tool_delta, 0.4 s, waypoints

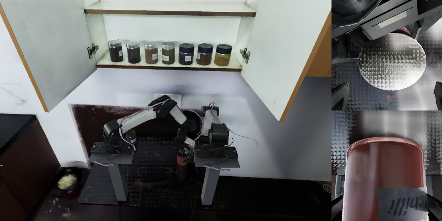R 132 1083 930, -81 58 -5, 6 0 -100, 78. L 112 998 935, 0 100 1, -34 1 -94, 89. Camera 1141, 0 58 81, 100 0 0

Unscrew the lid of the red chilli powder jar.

R500501500500500500459 L510503525500500502501
